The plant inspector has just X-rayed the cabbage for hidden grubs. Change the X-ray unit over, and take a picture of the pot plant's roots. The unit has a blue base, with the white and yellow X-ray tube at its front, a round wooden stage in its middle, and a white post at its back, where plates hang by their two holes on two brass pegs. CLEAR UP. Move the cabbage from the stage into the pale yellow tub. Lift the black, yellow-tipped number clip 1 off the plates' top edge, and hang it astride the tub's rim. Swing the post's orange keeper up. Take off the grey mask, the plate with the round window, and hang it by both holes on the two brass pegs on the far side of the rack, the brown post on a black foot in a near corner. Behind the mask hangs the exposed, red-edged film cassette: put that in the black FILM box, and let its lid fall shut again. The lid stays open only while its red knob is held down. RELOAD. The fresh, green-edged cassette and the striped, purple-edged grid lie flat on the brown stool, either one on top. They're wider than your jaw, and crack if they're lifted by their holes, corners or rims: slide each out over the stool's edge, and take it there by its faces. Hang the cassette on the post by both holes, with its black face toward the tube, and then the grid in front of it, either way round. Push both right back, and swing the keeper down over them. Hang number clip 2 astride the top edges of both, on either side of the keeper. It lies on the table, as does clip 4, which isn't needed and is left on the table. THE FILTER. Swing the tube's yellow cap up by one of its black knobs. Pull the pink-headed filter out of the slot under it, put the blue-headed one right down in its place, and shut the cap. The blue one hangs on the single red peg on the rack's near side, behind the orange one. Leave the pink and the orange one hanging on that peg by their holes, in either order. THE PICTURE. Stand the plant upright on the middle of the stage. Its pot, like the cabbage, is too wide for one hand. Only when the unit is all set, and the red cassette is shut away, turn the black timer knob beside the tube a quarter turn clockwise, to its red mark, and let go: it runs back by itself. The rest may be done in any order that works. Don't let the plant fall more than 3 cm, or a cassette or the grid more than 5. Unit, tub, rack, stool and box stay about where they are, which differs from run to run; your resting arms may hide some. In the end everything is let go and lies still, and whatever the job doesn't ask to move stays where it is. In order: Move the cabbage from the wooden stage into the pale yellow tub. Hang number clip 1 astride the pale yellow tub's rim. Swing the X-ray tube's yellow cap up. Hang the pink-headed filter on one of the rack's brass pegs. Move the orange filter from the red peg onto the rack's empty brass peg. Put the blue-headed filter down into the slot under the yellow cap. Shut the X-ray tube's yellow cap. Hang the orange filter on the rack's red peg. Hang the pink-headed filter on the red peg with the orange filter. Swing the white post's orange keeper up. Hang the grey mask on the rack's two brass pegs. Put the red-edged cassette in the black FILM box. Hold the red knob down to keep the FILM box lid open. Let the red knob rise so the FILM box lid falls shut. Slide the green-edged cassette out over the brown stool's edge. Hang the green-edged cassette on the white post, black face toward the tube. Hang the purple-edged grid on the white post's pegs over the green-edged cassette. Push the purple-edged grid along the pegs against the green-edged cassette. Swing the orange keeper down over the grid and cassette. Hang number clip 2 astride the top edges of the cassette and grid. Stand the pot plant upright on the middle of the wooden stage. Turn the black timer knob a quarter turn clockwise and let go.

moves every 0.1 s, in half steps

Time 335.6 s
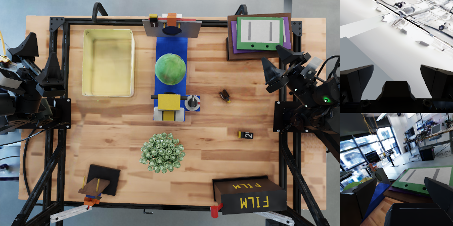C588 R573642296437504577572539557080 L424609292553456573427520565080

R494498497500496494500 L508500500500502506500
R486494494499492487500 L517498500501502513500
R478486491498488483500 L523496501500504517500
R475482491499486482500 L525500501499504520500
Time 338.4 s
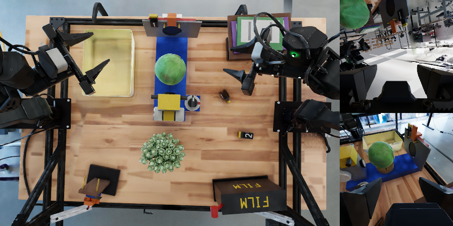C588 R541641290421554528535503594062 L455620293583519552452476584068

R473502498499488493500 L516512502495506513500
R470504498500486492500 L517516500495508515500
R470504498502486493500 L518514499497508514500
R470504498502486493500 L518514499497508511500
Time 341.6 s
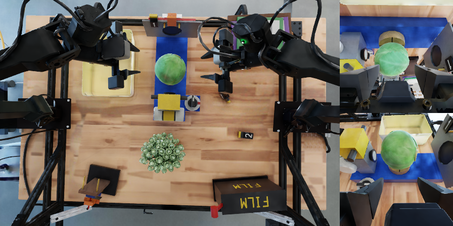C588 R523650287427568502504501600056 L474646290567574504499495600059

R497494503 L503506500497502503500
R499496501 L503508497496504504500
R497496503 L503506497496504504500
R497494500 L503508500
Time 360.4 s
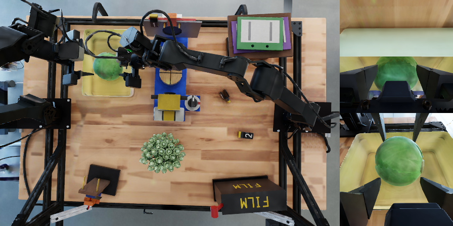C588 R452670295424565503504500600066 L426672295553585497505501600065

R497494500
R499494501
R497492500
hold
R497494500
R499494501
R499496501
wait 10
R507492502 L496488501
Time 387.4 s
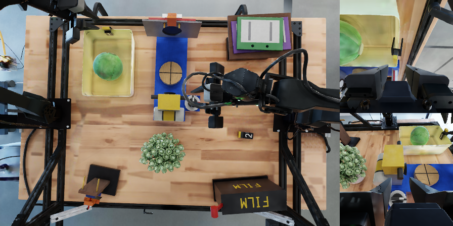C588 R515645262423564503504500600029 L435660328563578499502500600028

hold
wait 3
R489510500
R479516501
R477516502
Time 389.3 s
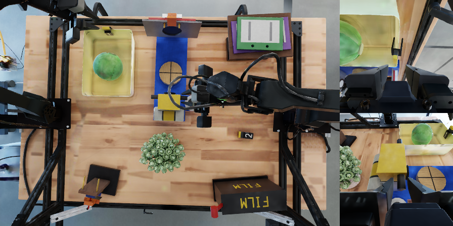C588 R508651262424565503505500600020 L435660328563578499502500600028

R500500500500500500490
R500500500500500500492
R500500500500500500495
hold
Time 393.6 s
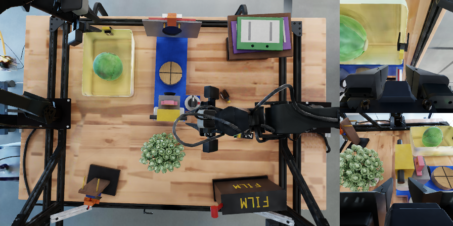C588 R511644246424565503504501600024 L439659324560580497504501600028

R507488510497500497500 L512492486498502504500
R501488516494498497500 L515492483497502506500
R499486520493498498500 L519490479497502506500
R501488518493496498500 L519490479497502506500
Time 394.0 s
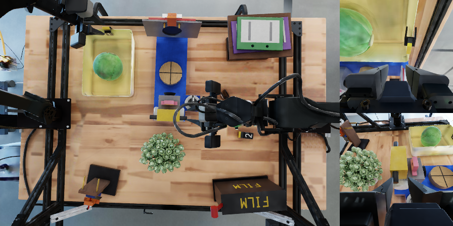C588 R512642249425566500504504600024 L442657321558582494506503600028

R499488520493496498500 L519490479500502506500
R499486520492496497500 L520490481500502506500
R499486520493498498500 L519492479497502506500
R500492511 L512494486
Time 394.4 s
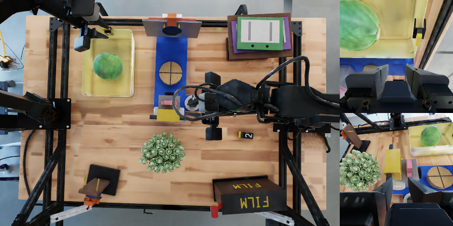C588 R512639253426567495502509600024 L445655317554584493507504600028

R500498514494498500500 L512494486498500504500
R498500521493496501500 L516494485500500506500
R498500524491496503500 L519492479498502507500
R498502524491498503500 L518492478498502507500
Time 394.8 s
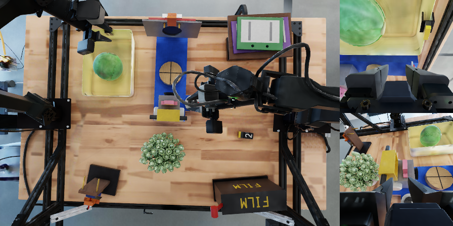C588 R511640256425566491500514599024 L448654313551586492508505600028

R498502524491498503500 L517492481498500507500
R499500525491496503500 L519492479497500506500
R499500525491496503500 L519492479497500506500
R498500518494498503500 L513494485
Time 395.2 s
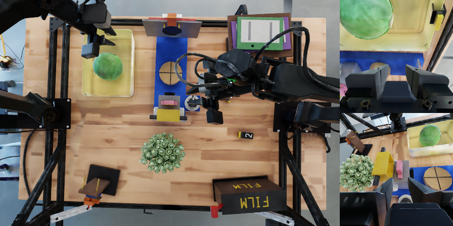C588 R511640261425564486499520598024 L452652309548587490509507599028

R498504516494498503500 L515494483500500506496
R501508516496498504500 L516494482500500506500
R502510517494498506500 L519492479500500506500
R502510517494498506500 L518494478498498507500
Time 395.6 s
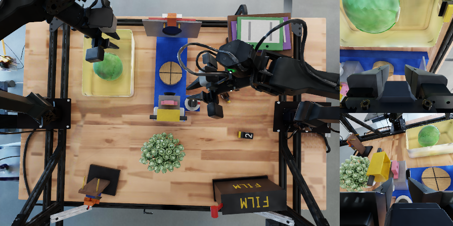C588 R511641264423561482497524597024 L455651305544589490509507599025

R501508518496498504500 L519494479498498507500
R501508516496498504500 L519494479
R501510516496498504500 L519492479500500506500
R501508513496498504500 L513494485
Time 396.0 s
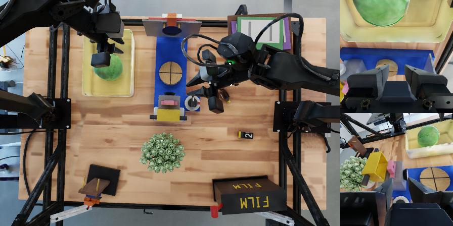C588 R511643268421558480495527596024 L459650301541591490508508599025

R501508510 L515494483
R501506507498498504500 L516496482500498503500
R503506506 L519496476500498506500
R504506507 L519492476500498506500
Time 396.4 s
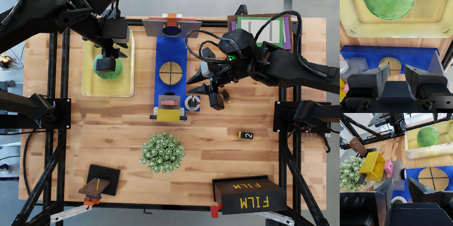C588 R512644269420556478494528596024 L463649297538592490507507599025

R503506506499500501500 L518494478
R503506506497498503500 L519494479501500504500
R501508507 L518494478500498506500
R501504504 L512496483
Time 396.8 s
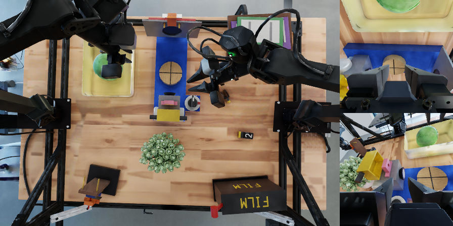C588 R512646271420555477493529595024 L466648293535593491506507600025

R500504503 L512498483501498504500
R501500501 L515498481
L519494476
L518494478500498503500
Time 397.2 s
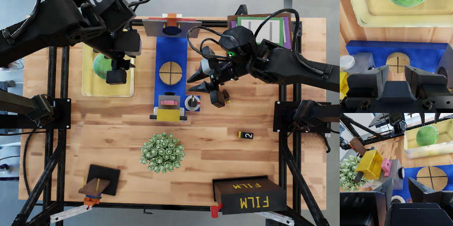C588 R512646271420555477492529595024 L469647289534594492506506600025

L518494478501498504500
L519496476
L519496476501498504500
L513496482
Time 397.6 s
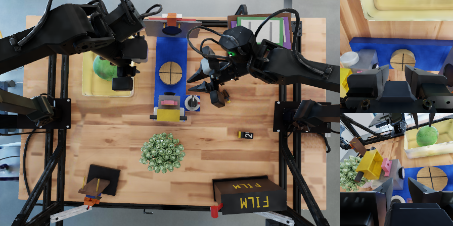C588 R512646271420555477492529595024 L473646284531595493505506600025

L512496483501498501495
L513496482501498501495
L516498476
L516496476501498501500
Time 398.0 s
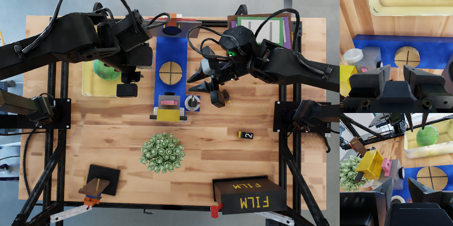C588 R512646271420555477492529595024 L476646280530595494504505600020

L516498476
L516496476501498501500
L516496476503498503500
L512498483
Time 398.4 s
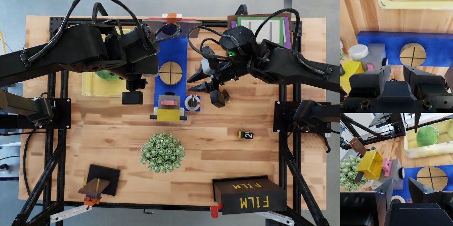C588 R512646271420555477492529595024 L479645275529596496503503600020

L512500483
L513500479
L515498475501500499500
L516498474
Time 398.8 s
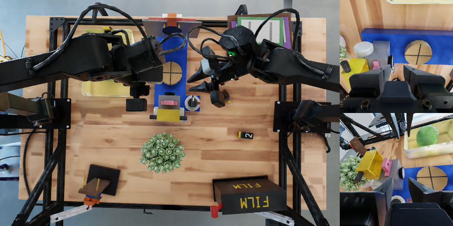C588 R512646271420555477492529595024 L481645271529596496504503600020

L516498476
L513500479503500500500
L513498482
L510500485
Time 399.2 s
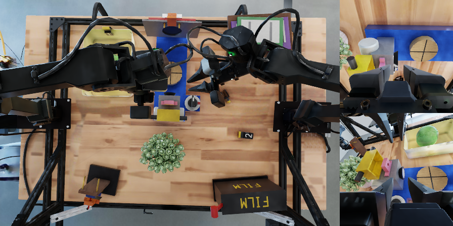C588 R512646271420555477492529595024 L484645267529596498504501600020

L510498485
L507502485
L509500486
L507500487
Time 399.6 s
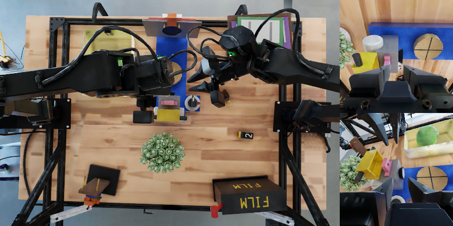C588 R512646271420555477492529595024 L486645264529596498504501600020

L507500490
L506500492
L504500493
L504500493501500499500
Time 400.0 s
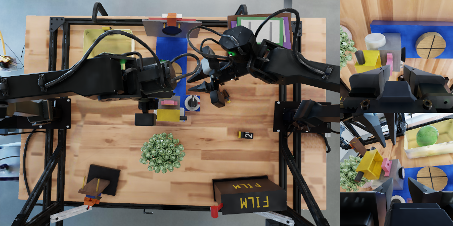C588 R512646271420555477492529595024 L487645262529596498504501600020

L503500492
L503502494
L504502493
L504500493
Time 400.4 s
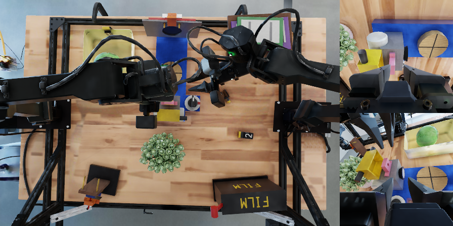C588 R512646271420555477492529595024 L488645261530595499504500600020

L503500494
L503500494
L506500494
L504500493
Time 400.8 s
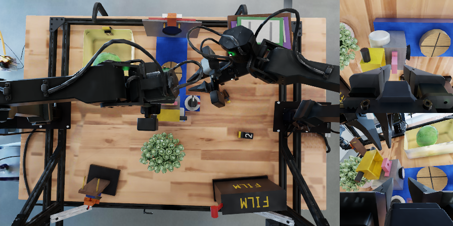C588 R512646271420555477492529595024 L489645259530595499504500600020

L503502494501500499500
L504500493
hold
hold
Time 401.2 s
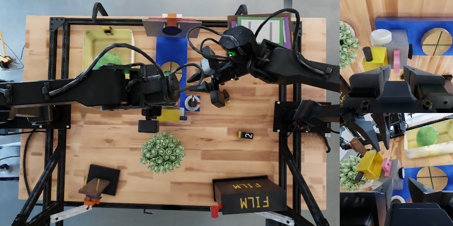C588 R512646271420555477492529595024 L490645258531595499504500600020

hold
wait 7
L503506500
L504516499
L506518500
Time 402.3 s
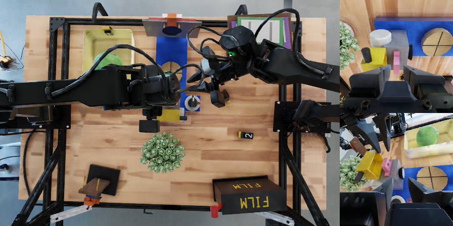C588 R512646271420555477492529595024 L490647258531595499504500600020

L506516500497500500500
L504514499
L503510500
L501508499
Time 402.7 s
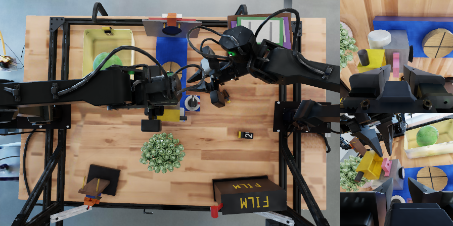C588 R512646271420555477492529595024 L491649259531595499504500600020

L503510500
L503512500
L503510500
L501510499
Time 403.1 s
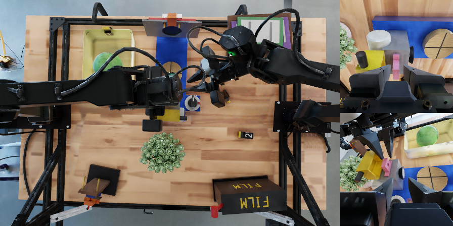C588 R512646271420555477492529595024 L491651259531595499504500600020

L501508499
L501506499
L501506499
L501508499
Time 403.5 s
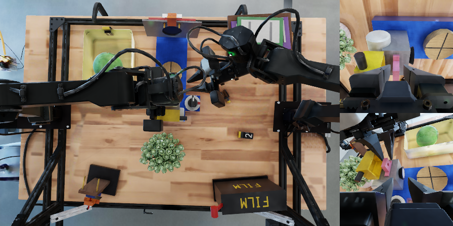C588 R512646271420555477492529595024 L492652258531595498504500600020

L501510499
L503510500
L503508500
L501508501
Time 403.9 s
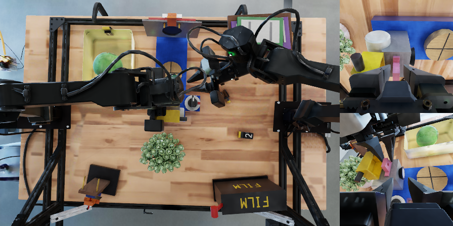C588 R512646271420555477492529595024 L492654258531595498504500600020

L503510500
L501506499
L500502500500500500481
L499502499500502500481
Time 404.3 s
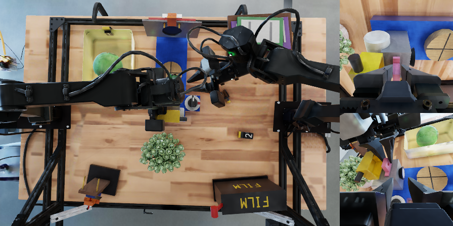C588 R512646271420555477492529595024 L493654259531595499504500600012

L497504500500500500489
L497502500500500500489
L500500500500500500489
hold
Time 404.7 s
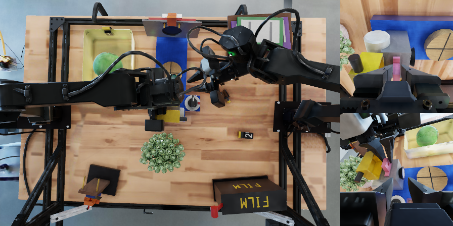C588 R512646271420555477492529595024 L493654259532595499504500600012

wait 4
L499490499
L499476499
L499470499
L500472500
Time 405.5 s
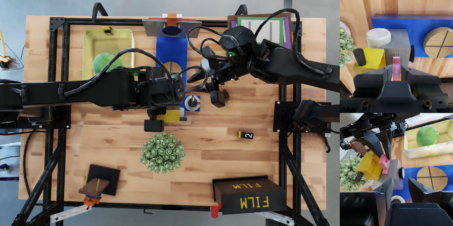C588 R512646271420555477492529595024 L493651258531595499504500600012

L499470501
L499468501
L499468499
L499472499
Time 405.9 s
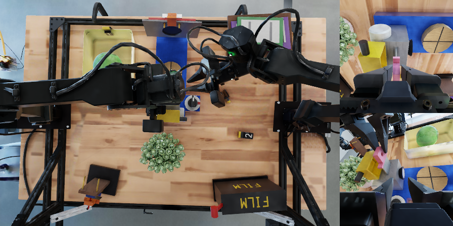C588 R512646271420555477492529595024 L492645258531595499504500600012

L494472500
L489472500
L486472502501500501490
L489474503
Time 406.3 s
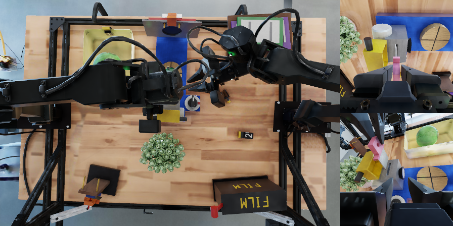C588 R512646271420555477492529595024 L491639258531595499504500600012

R494496497500500503500 L483484500504500502490
R489494491499498501500 L475492499
R488492490500496500500 L470492498504500502490
R488492490 L470492498503500503490
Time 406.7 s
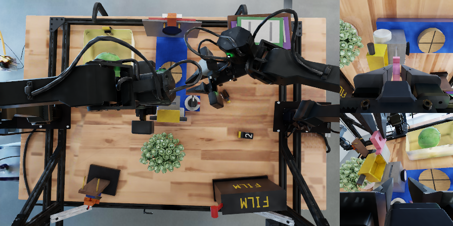C588 R510644269420554475491529595024 L486637258529596501504498600012

R488492490501496499500 L470492501504500502490
R488492490 L469494499506500503490
R486492491503496500500 L468492498
R492496494 L482494498
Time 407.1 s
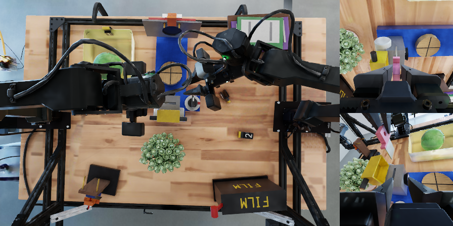C588 R508643267420555474488528595024 L480636258528596504505495600012

R489494491 L482498492503500500490
R483492485500496500500 L479504487504500502490
R479488481503494500500 L475504485504500502490
R479490481503494500500 L475504485504500502490
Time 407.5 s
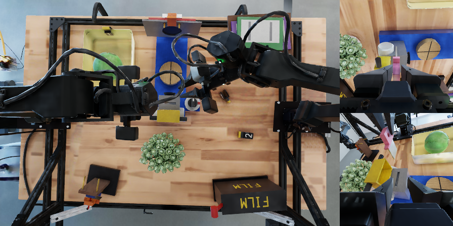C588 R505641265421555472486527595024 L476636256527596506505492600012

R479488481503494500500 L473504487504500502490
R479490481 L475504485506500500490
R479488481501496499500 L475504485
R482490484500496500500 L478502488504500502490
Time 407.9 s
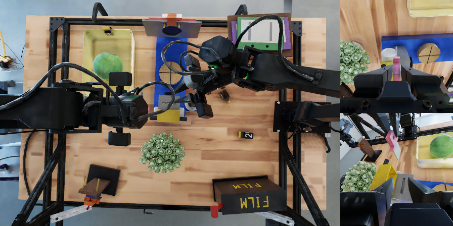C588 R501639261422556470482526595024 L471637253527596509505489599012

R483492485501494501500 L482506484
R482494481503494500500 L484508480504500499490
R481490477504494502500 L481512477
R481492477 L482510478504500499490
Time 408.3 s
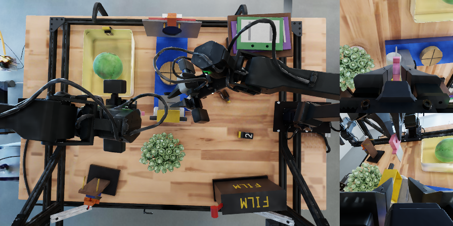C588 R497638257423556468479524595024 L467638249527596511505487599012

R481494480501496501500 L484510480
R481492480503494500500 L484510477
R481492480503494500500 L484512477501500499490
R482494478 L484510480
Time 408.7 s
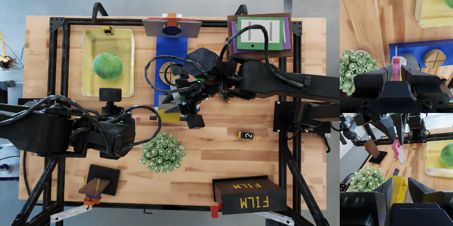C588 R494636253424556466475523594024 L464640245527595513506485599012

R482496478503496503500 L486510480503500497490
R482496478 L488510478
R482496478501496501500 L488512476
R481496477501494501500 L488512476501502499490
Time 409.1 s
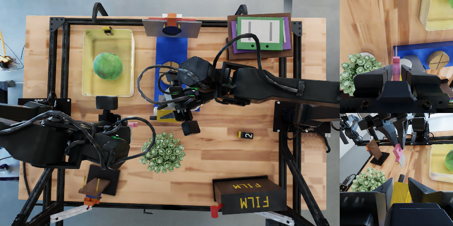C588 R490636248424555465472521594024 L462643240528595514506483598012

R482496475503494503500 L486512477
R482496475 L486512477502500496490
R482496475503496503500 L485514476
R484496480503496503500 L488512478
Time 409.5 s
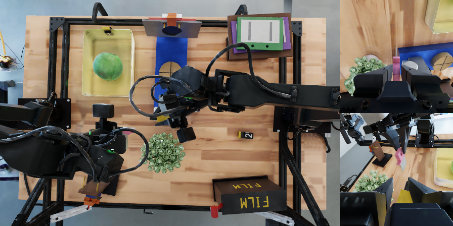C588 R487635244425555464469519593024 L459645235530594515506482598012

R485498478503494503500 L488510478500502497490
R484500477 L486510477
R482500475503496503500 L487510474
R484500474 L487510474499502499490
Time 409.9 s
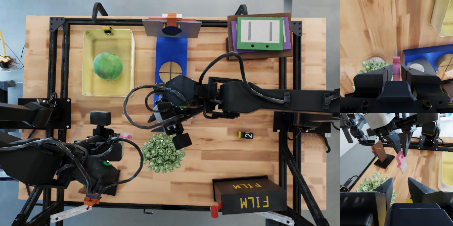C588 R484635239425554462466517592024 L457647231532594515507482598012

R482498475501496504500 L486512477
R484498477501496504500 L486512477500502497490
R484500477503496503500 L486512477
R485500476503496503500 L486510477500502497490
